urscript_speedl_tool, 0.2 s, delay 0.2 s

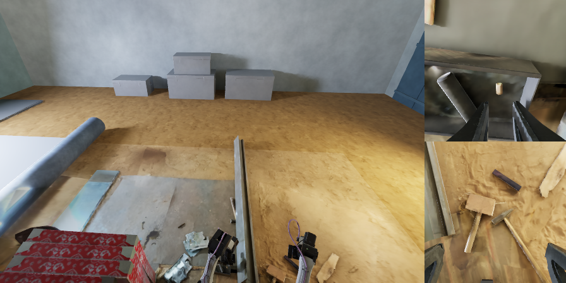R 504 1195 667, 14 89 43, 95 0 -30, 90. L 110 1573 810, -2 100 -2, 100 2 -3, 20. Camera 1625, 0 53 85, 100 0 0

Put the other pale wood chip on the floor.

speedl(in_tool([0.000, 0.000, 0.000, 0.00, 0.00, 0.00]), a=5) # right
rq_move(0) # right
speedl(in_tool([0.001, -0.001, 0.002, 0.00, 0.00, 0.00]), a=5) # left
rq_move(199) # left
